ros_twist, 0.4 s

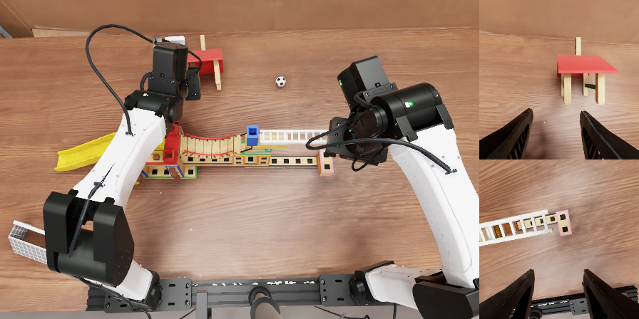R 271 -179 242, 18 0 -98, -22 -98 -4, 46. L 484 165 190, 73 2 -68, 3 -100 1, 49. Camera 27 32 872, 34 0 -94, -2 -100 -1

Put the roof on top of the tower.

right_twist: {linear: {x: -0.002, y: 0.004, z: 0.003}, angular: {x: 0.00, y: -0.02, z: 0.01}}
right_gripper: {position: 0.047}
left_twist: {linear: {x: 0.063, y: -0.024, z: -0.070}, angular: {x: 0.01, y: -0.07, z: -0.01}}
left_gripper: {position: 0.049}
